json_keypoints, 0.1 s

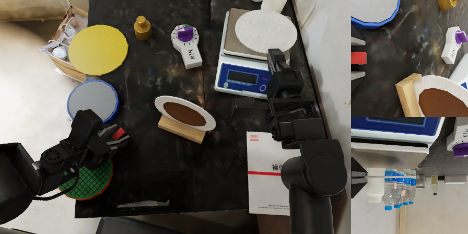R 589 -191 131, 94 30 -16, 15 4 99, 3. L 326 144 25, 66 -34 -67, -46 -89 -1, 39. Camera 155 -53 719, 35 9 -93, 25 -97 0
{"right": {"points": [476.1, -227.3, 150.2, 587.4, -191.9, 120.0, 590.8, -190.9, 142.5]}, "left": {"points": [246.6, 184.7, 105.4, 312.2, 117.4, 25.1, 339.8, 170.1, 25.5]}}

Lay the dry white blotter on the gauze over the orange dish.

{"right": {"points": [467.6, -226.9, 164.6, 578.1, -188.8, 135.6, 581.1, -187.9, 155.4]}, "left": {"points": [243.6, 186.7, 120.8, 308.7, 119.2, 40.3, 336.5, 172.2, 40.6]}}
